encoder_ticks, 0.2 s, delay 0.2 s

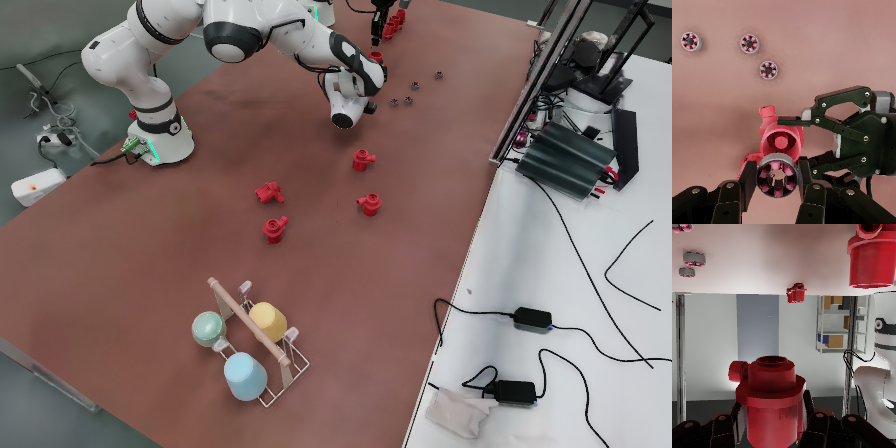R joints 2 53 38 -103 96 124 20, 458 71 174, -12 99 1, -99 -12 -4, 49. L joints -42 18 -5 -101 1 119 -53, 454 76 254, 0 0 -100, 13 -99 0, 36. Camera 853 -1126 859, -22 56 -80, 89 44 6
2069,2654,2485,871,3143,3456,2280,49,1566,2250,1994,895,2059,3397,1445,36

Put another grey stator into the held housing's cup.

2069,2654,2485,871,3143,3456,2280,10,1566,2269,1995,879,2071,3442,1439,0
